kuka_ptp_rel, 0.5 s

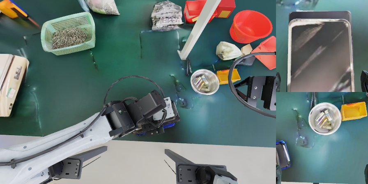R joints -12 78 98 -84 -7 -12, 278 -346 309, 47 3 -88, 4 -100 -1, 98. L joints -59 110 81 -30 7 11, 230 -111 100, 16 -50 -85, -95 -31 0, 97. Camera 152 -50 619, 32 4 -95, 4 -100 -2

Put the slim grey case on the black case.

L: PTP_REL {A1 1.03, A2 -12.43, A3 -6.79, A4 -4.81, A5 0.49, A6 0.98}
L: GRIP(97.9)
